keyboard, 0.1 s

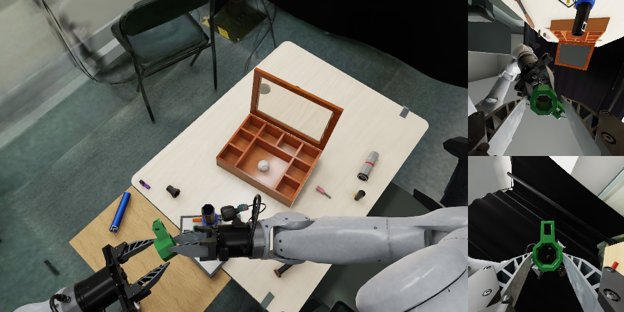R -118 643 148, -97 -20 -11, -23 81 54, 44. L -148 645 134, 85 -10 52, -50 16 85, 55. Camera 902, 0 88 47, 100 0 0

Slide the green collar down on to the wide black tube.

R> x44 L> d2 w1 x1
